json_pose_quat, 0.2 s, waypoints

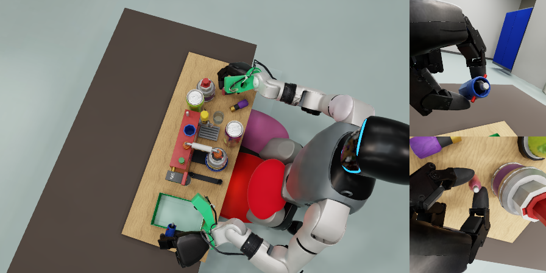R 355 -207 57, 22 45 -87, 90 -43 0, 15, tips 5 76 130, 3 101 124, -42 41 60. L 345 313 143, 63 18 -75, -63 -44 -64, 24, tips 5 -70 129, 1 -102 125, -42 -41 59. Camera 259 236 1110, 9 -24 -97, -93 -36 0
{"right": {"position": [0.355, -0.207, 0.057], "rotation": [0.136, -0.817, -0.516, -0.218], "gripper": 0.015, "thumb": [0.005, 0.076, 0.130], "index": [0.003, 0.101, 0.124], "middle": [-0.042, 0.041, 0.060]}, "left": {"position": [0.345, 0.313, 0.143], "rotation": [0.252, -0.812, 0.465, -0.247], "gripper": 0.024, "thumb": [0.005, -0.070, 0.129], "index": [0.001, -0.102, 0.125], "middle": [-0.042, -0.041, 0.059]}}

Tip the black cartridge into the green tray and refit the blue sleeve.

{"right": {"rotation": [0.142, -0.816, -0.517, -0.215], "gripper": 0.000}, "left": {"position": [0.370, 0.346, 0.191], "rotation": [0.546, -0.695, 0.466, -0.036], "gripper": 0.000, "thumb": [0.005, -0.069, 0.129], "index": [0.001, -0.103, 0.125]}}
